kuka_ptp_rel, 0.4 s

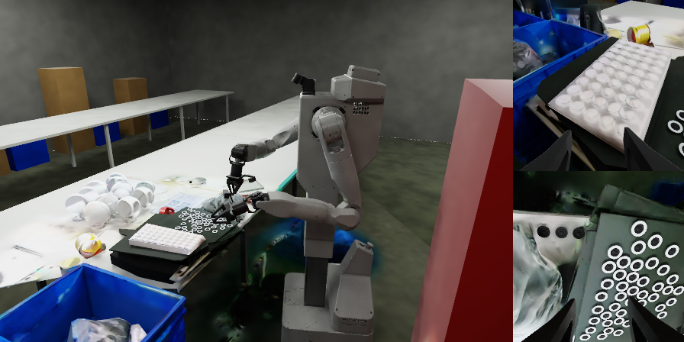R joints -51 -17 71 104 40 2 93, 456 143 215, 12 14 -98, 19 97 16, 42. L joints -19 3 17 -123 12 32 -10, 491 423 210, 88 36 -31, 37 -93 0, 41. Torso joints -228. Base. Head -8 60. Camera 151 1705 911, 11 -93 -34, -99 -12 0

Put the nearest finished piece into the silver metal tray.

R: PTP_REL {A1 -8.91, A2 11.91, A3 11.35, A4 -17.98, A5 -9.85, A6 10.33, A7 -2.27}
L: GRIP(42.7)
